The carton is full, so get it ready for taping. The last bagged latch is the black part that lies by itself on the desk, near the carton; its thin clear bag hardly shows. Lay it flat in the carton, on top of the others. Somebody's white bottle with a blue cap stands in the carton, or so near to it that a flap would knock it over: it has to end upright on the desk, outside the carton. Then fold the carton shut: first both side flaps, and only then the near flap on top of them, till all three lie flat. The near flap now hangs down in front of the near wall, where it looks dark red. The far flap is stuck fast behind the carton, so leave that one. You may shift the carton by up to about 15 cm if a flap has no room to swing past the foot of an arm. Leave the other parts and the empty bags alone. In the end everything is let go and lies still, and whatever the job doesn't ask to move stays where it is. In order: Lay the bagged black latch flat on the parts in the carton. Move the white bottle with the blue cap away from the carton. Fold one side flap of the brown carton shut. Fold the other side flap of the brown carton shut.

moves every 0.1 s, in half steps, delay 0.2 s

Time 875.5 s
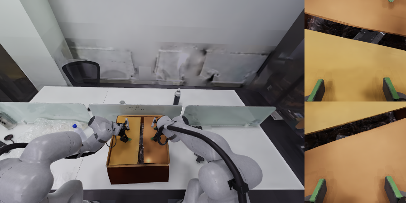C546 R504733390440579515524500597091e571619285 L463732386559579517528500404091e395618281

hold
R522474495 L474472487
R542450492 L450444476
R572420480 L414426449501506494492
R590398471499502506500 L392416421501510486492
R611398456499502508500 L377442386503518475475
R622408444499502508500 L375468359503526466482
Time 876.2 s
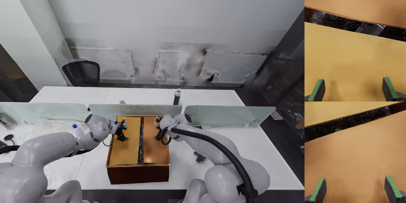C546 R513726390443581515523499597091e578620278 L453726385558580514525499403082e387620274

R627424435499502506500 L379492346505534462466
R628434432 L384506342507538461475
R625440432 L388512346510538461466
R625444435 L391516354509538464475
R598456446 L406530365508534465466
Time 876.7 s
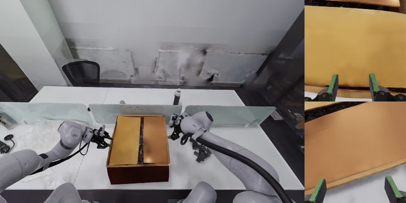C546 R540712381441579515524499597091e592625258 L427725361575566501506495400044e368628255

R574466458 L420542377506534467476
R538480477 L447566394503532469482
R514492489 L465582407503530472491
L494606423500528474495
R498504501 L511622431497528477500
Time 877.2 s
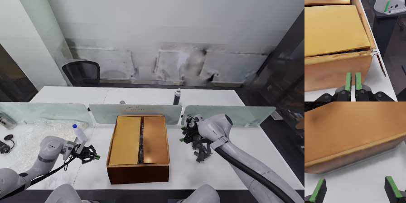C546 R554705373439578517525499597091e596630245 L412734338588545488487499401008e358636249

R498504501 L525634436494528477495
R498504501 L530640442495528478500e387616589
R498504501 L527618460496522483500e397620566
R498502504 L526596479499516483500
R498502504 L521560501501508489500
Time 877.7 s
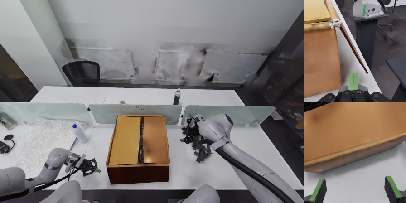C546 R554705373440578516524499597091e596630244 L414757322591530472471498404001e345646261

R501500504 L514536511503504495500
R501498504 L508522516
R503498503 L503516516
L503516513
L503516513
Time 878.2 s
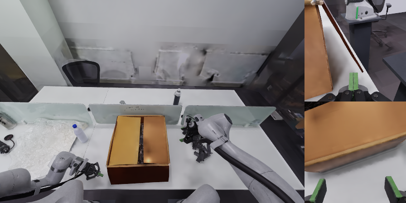C546 R554706373440579515525500597091e596629245 L416763321592524469468500405001e337656265

L506512513
L506508511
L506502508
L504500505
hold
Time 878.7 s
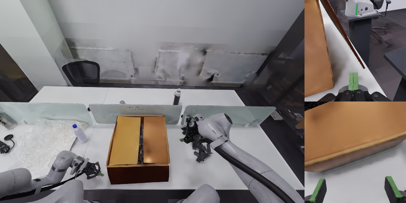C546 R554705373440579515525500597091e596629245 L417765322591526468467500406001e336657266

hold
L497498500
L496498498
L497498497
L497498497
L497498497
L497498497
L497498497
L519498495
L542496494
L563496492
L579496492
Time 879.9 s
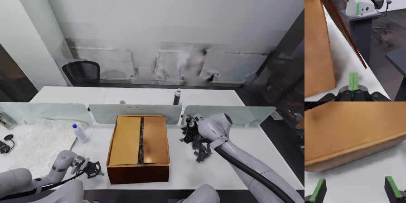C546 R554705373440579515525500597091e596629245 L418765323591526468467500406001e336659266

L586496495e491516508
L589496495e487524513
L568496498
L547498501
L526490484499500496499
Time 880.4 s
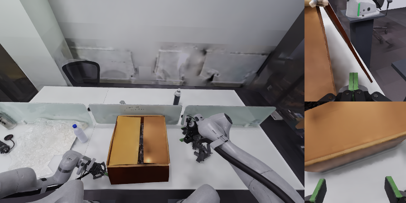C546 R554705373440579515525500597091e596629245 L430764321591527468467500406001e335659266

L516480466498504494499
L514458445497508490499
L510438427496514485499
L505416424493518482499
L502400426492520481499
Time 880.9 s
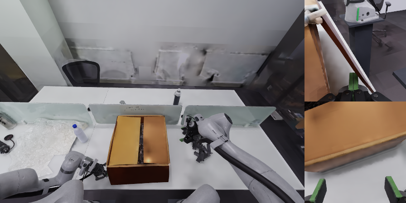C546 R554705373440579515525500597091e596629245 L433760317591523465464500407001e336659264

L499386439490516482499
L501374450490512482499e536464427
L500364462492502491499e556454395
L500358469496494495499
L503352482499482506499
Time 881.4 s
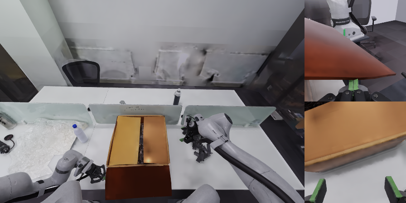C546 R554705373440579515525500597091e596629245 L432741308588515455455501411001e342654251

L504352492503474513499
L510356515507470525499
L514360540509466534499
L520372569513464541499
L522382588514464548499
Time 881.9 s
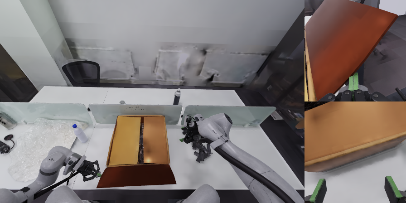C546 R554705373440579515525500597091e596629245 L429718311590530469468499405001e359648226

L525410606513460551499
L524432618512458552499
L525468626506458552499
L528496632502458550499
L541534632497466544499
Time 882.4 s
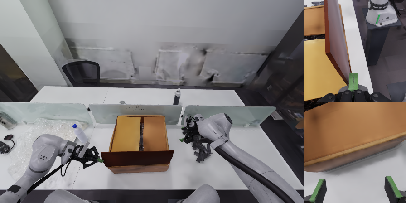C546 R554705373440579515524500597091e596629245 L430702330577563496495501400001e370648216

L552564630492474538499
L559598617490482529499
L560618606489488522499
L550624580490494513499
L539622561489496509499
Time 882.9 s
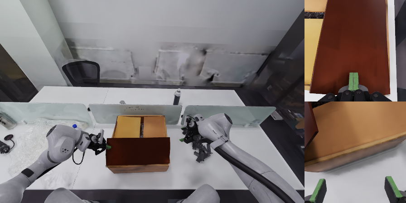C546 R554705373440579515524500597091e596629245 L437710352560579512514504401001e374635229

L526596541493500504499
L513572528
L507544518
L504524512
L505514506
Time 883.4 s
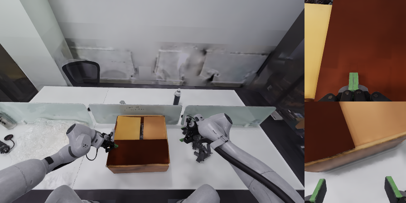C546 R554705373440579515525500597091e596629245 L441726360555583509516500401001e378625247

L508510504
L508510501
L508510501
L507510502
L504508502
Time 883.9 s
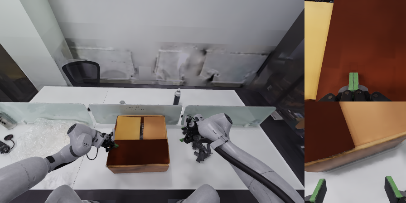C546 R554705373440579515525500597091e596629245 L441727360556582509516500401001e378624250

L503506500
hold
hold
hold
hold
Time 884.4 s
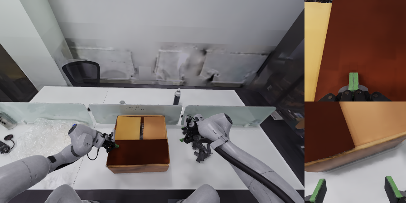C546 R554705373440579515525500597091e596629245 L442728360557582509515500401001e378624251

L483476498500498500514
L466456497500498500513
L442426493500498500530
L422406484498500501521
L411390477497500503538
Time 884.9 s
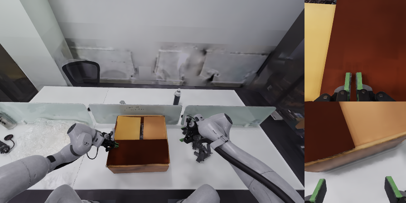C546 R554705373440579515525500597091e596629245 L440725362557581510516501401015e378624249

L410386472497500503531
L425406471495498504530
L439428472494498505520
L461460475495498507512
L475484476494500508500
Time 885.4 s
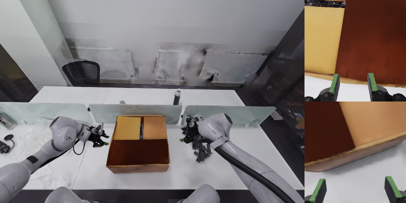C546 R554705373440579515525500597091e596629245 L426706362559580511516502401057e376628239

L484498477494500508500
L487502477492500509500
L487502477494500508500
L488502479494498508500
L489498483495498507500
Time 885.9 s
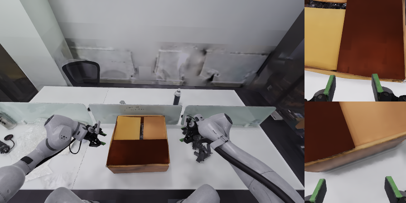C546 R554705373440579515525500597091e596629245 L425704361559580511515502401061e376630236

L493496488
L495496494
L497498497
hold
hold
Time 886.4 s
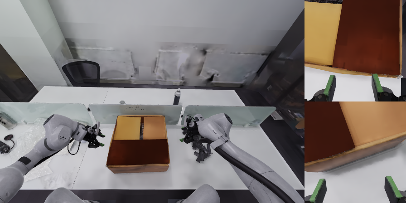C546 R554705373440579515525500597091e596629245 L423704359556582509516500401061e376630235

hold
hold
hold
hold
hold
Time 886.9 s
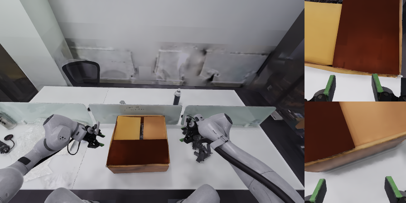C546 R554705373440579515525500597091e596629245 L423704359556582509516500401061e376630235

hold
hold
hold
hold
hold
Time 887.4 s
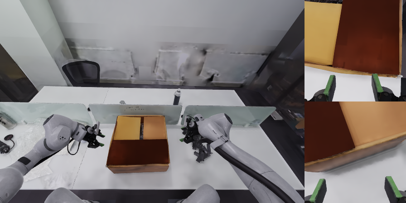C546 R554705373440579515525500597091e596629245 L423704359556582509516500401061e376630235

hold
hold
hold
hold
hold
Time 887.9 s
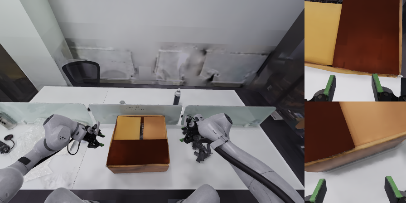C546 R554705373440579515525500597091e596629245 L423704359556582509516500401061e376630235

done
